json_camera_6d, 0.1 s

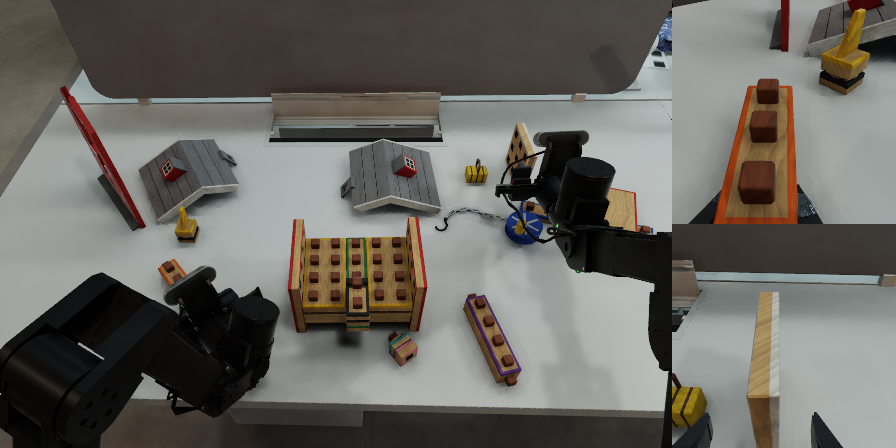R 351 -101 871, 0 -56 83, 100 -3 -1, 47. L -232 124 797, -61 -39 69, 77 -51 39, 31. Camera 701, -3 -64 -77
{"right": {"position": [0.351, -0.101, 0.871], "rotation": [-0.031, -0.828, -0.560, 1.000, -0.028, -0.013], "gripper": 0.047}, "left": {"position": [-0.232, 0.124, 0.797], "rotation": [-0.200, -0.767, -0.609, 0.769, -0.508, 0.388], "gripper": 0.031}}

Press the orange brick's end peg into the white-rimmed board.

{"right": {"position": [0.354, -0.104, 0.869], "rotation": [-0.029, -0.822, -0.569, 1.000, -0.017, -0.026], "gripper": 0.045}, "left": {"position": [-0.232, 0.124, 0.797], "rotation": [-0.200, -0.767, -0.609, 0.769, -0.508, 0.388], "gripper": 0.000}}
